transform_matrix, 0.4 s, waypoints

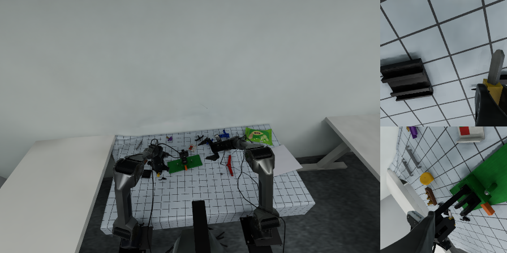R 421 -83 129, 16 79 -59, -56 -43 -71, 100. L 326 212 53, -14 6 -99, -38 -93 0, 14. Camera -113 7 984, 66 -1 -75, -5 -100 -3
right matrix: 0.817 -0.556 0.155 0.421 -0.440 -0.425 0.791 -0.083 -0.373 -0.714 -0.592 0.129; gripper: 0.100
left matrix: 0.916 -0.375 -0.139 0.326 -0.370 -0.927 0.062 0.212 -0.152 -0.005 -0.988 0.053; gripper: 0.014

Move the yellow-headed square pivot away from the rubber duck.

right matrix: 0.818 -0.554 0.156 0.421 -0.439 -0.427 0.790 -0.083 -0.371 -0.715 -0.592 0.129
left matrix: 0.993 0.022 -0.115 0.266 0.029 -0.998 0.055 0.193 -0.114 -0.058 -0.992 0.057; gripper: 0.000
